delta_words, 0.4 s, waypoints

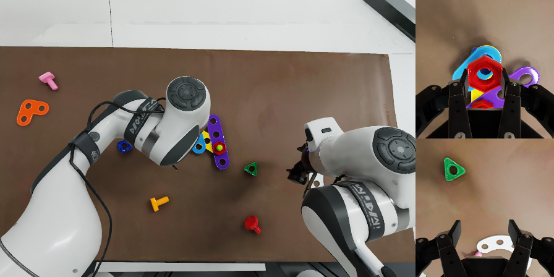R 286 628 29, 0 100 0, 51 0 86, 74. L -29 685 133, 0 100 -1, 49 1 87, 44. Camera 760, 2 99 15, 100 -2 0

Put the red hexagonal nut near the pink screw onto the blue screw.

R tipaway 0 open 1 L right 1 down 13 away 1 tipaway 0 close 40
